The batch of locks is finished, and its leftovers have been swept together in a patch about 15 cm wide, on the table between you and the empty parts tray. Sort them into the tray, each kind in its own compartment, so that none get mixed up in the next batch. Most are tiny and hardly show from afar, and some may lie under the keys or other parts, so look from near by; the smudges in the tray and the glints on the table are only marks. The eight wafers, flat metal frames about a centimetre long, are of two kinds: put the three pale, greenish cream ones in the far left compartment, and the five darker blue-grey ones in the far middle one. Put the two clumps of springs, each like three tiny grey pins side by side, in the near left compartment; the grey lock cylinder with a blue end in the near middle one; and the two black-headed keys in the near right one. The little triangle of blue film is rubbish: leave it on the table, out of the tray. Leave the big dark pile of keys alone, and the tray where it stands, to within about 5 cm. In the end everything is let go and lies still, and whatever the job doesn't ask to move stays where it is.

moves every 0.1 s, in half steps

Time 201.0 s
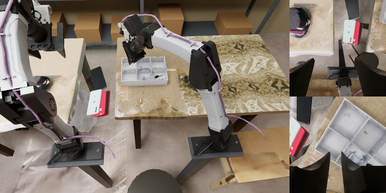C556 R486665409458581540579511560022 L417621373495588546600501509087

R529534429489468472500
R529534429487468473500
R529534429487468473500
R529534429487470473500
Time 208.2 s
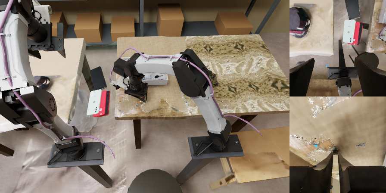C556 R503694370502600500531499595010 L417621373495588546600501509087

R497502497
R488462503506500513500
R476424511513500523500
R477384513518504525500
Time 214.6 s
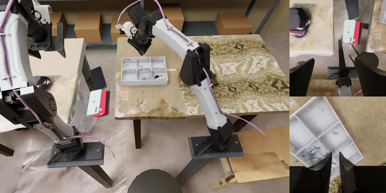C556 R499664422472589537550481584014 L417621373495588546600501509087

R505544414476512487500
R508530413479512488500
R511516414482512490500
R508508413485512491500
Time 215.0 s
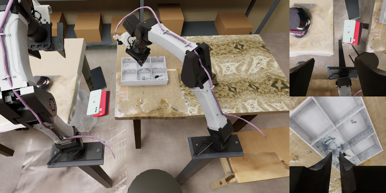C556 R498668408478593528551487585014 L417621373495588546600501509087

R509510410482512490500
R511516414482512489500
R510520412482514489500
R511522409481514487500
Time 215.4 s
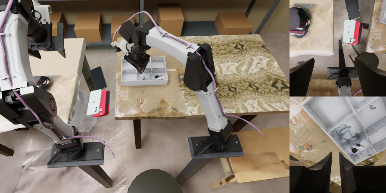C556 R499668394483596520553491584014 L417621373495588546600501509087

R510520412482514489500
R508520413482512489500
R511522409482512489500
R510524412482512489500
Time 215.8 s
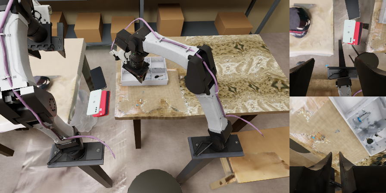C556 R499669381489598513555495583014 L417621373495588546600501509087

R509548423481512487500
R509566439480512485500
R511576448480512485500
R507576457481510487500
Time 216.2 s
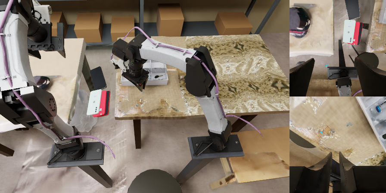C556 R499674372494600507558498582014 L417621373495588546600501509087

R506566466483508488500
R508568474486506489500
R511576482487506486500
R514580483486504484500
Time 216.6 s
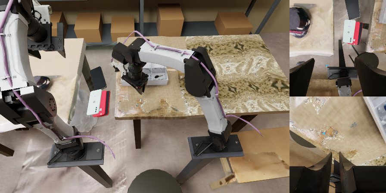C556 R499677371494600505559499581014 L417621373495588546600501509087

R514576483487504486500
R514574483487502486500
R514570483487502486500
R514570483487502486500
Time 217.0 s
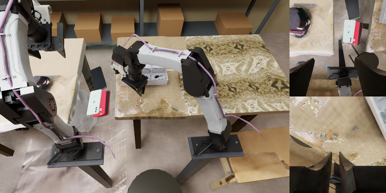C556 R499681371495600504559499580014 L417621373495588546600501509087

R514570483489502485500
R516566482490502487500
R517560484490502487500
R517554484490502487500
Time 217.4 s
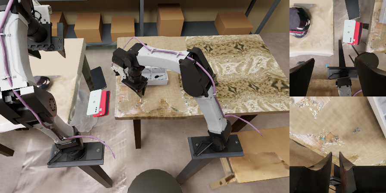C556 R499683370496600504559499580014 L417621373495588546600501509087

R515550484490502487500
R515550484490502487500
R515550484490502487500
R513544485491502489500
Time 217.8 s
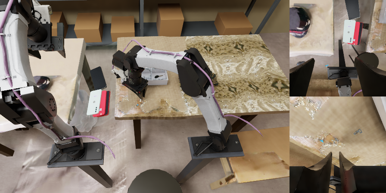C556 R500687369500600501560499580014 L417621373495588546600501509087

R508526490495502494500
R500508496
hold
hold
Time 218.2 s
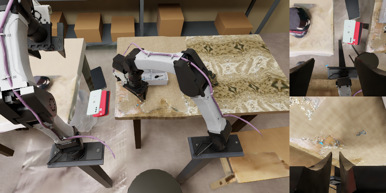C556 R501689368502600499560499580014 L417621373495588546600501509087

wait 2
R498506501
R497514499
R501518497
R505516496
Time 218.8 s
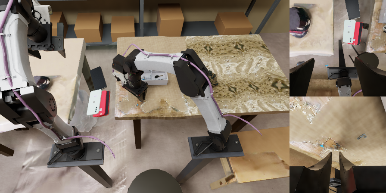C556 R500691369500600500560500580014 L417621373495588546600501509087

R505518496
R503520497
R505524496
R506522495
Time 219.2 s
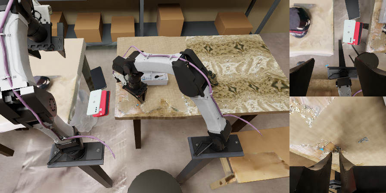C556 R500693369500600500560500580014 L417621373495588546600501509087

R507516497
R505508497
R504506498
R504506498
R504506498
R504506498
R504504498
R504504498
R504504498
R504504498
R504504498
R504504498
R504504498
R502504499497500499495
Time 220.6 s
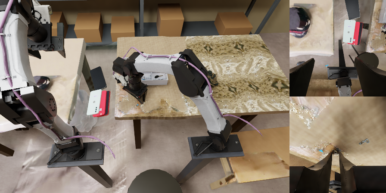C556 R500694368501600500560499580014 L417621373495588546600501509087

R502502499498500501495
R499502498498500501492
R498502496498500501494
R498502496498500501495
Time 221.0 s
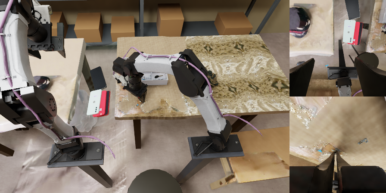C556 R501694369502600501560498580004 L417621373495588546600501509087

R498502496
R498502496
R498502496
R498502496496500502504
R498502496
R498502496
R498502496
R497502495
R497502495
R497502495
R486462504503500512500
R476422511510500522500
R477400508513514529500
R484376512520526533500
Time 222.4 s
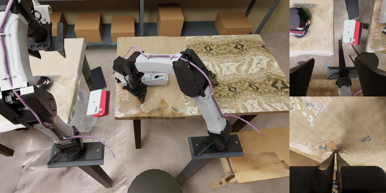C556 R500691367498600499562502579004 L417621373495588546600501509087

R476368533523538536500
R470374555523544536500
R468406579520548535500
R463422596522550534500
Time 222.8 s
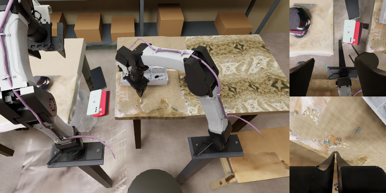C556 R497683370488599505574506568004 L417621373495588546600501509087

R457428603523548536500
R456436602522548534500
R458446601519548531500
R462456599515548528500
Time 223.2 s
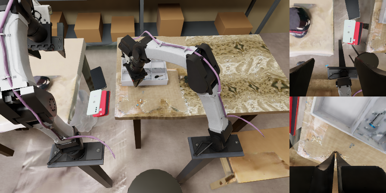C556 R491680385475595517587515547004 L417621373495588546600501509087

R463460601515544524500
R463456601515538522500
R463462601515526517500
R465468600515518513500
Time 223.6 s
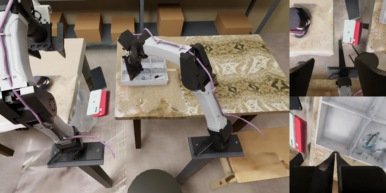C556 R485681397471593523592521534004 L417621373495588546600501509087

R477468574513512509500
R488480554511508506500
R491484542511506506500
R491486542514506507500
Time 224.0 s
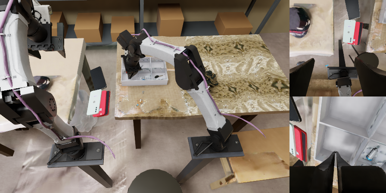C556 R482686402471593523592521532004 L417621373495588546600501509087

R492482541514506507500
R497480532511504506500
R498486525511504504500
R498490521510504502500
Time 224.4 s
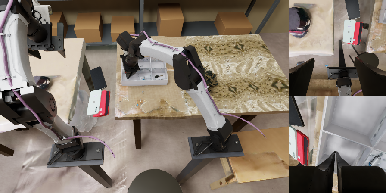C556 R480688403468592525592523532004 L417621373495588546600501509087

R501494517507504501500
R499492516509502500500
R497490512509502500500
R497488512509502500500
